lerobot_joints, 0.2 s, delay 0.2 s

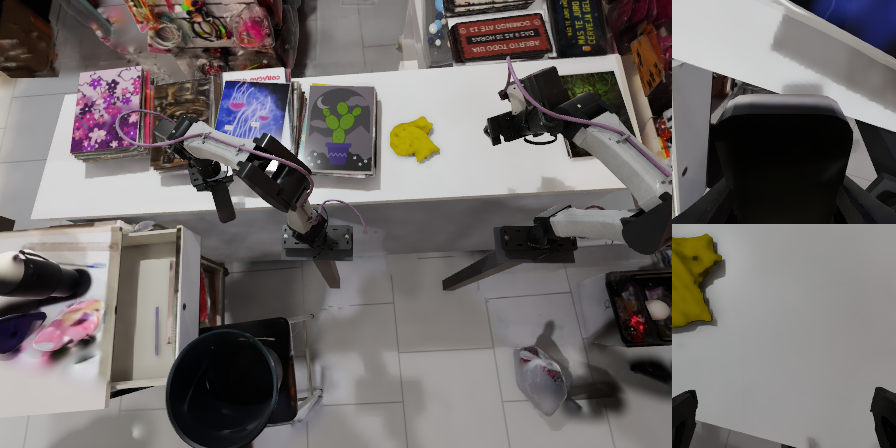R joints 29 69 61 -54 5 8, 257 -182 200, 45 15 -88, 34 -94 1, 89. L joints 62 91 72 -69 -7 41, 115 571 144, -9 10 -99, 35 -93 -12, 42. Camera -250 195 1048, 27 6 -96, 2 -100 -5
{"right_j1.pos": 29.3, "right_j2.pos": 68.5, "right_j3.pos": 60.6, "right_j4.pos": -54.3, "right_j5.pos": 5.1, "right_j6.pos": 8.3, "right_grip.pos": 99, "left_j1.pos": 61.7, "left_j2.pos": 90.8, "left_j3.pos": 71.7, "left_j4.pos": -68.7, "left_j5.pos": -7.3, "left_j6.pos": 40.9, "left_grip.pos": 47}

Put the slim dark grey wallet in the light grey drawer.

{"right_j1.pos": 29.3, "right_j2.pos": 68.5, "right_j3.pos": 60.6, "right_j4.pos": -54.3, "right_j5.pos": 5.1, "right_j6.pos": 8.3, "right_grip.pos": 100, "left_j1.pos": 71.5, "left_j2.pos": 95.8, "left_j3.pos": 71.1, "left_j4.pos": -60.4, "left_j5.pos": -8.2, "left_j6.pos": 55.4, "left_grip.pos": 35}
